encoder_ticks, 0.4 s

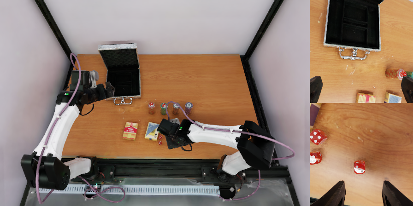R joints 63 85 47 -44 10 47, 147 -86 53, 22 5 -97, 25 -97 0, 40. L joints -4 68 62 -43 11 -21, 324 248 222, 62 -24 -75, 9 -92 37, 89. Camera -172 -6 965, 51 2 -86, 1 -100 -2
2760,3012,2586,1548,2162,2587,40,1997,2823,2749,1558,2174,1810,89

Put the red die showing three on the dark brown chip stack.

2762,3035,2575,1587,2173,2588,40,1997,2823,2749,1558,2174,1810,89
